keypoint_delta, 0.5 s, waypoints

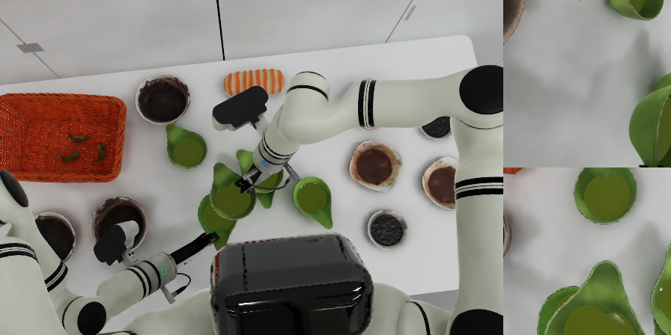R -2 874 155, -23 96 -17, 77 29 56, 6. L -81 934 56, 54 74 40, 60 -67 44, 7. Camera 1032, 0 98 21, 100 0 0

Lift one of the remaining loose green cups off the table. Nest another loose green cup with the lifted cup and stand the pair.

R465518473505500501496497495 L500500500496504497504496503
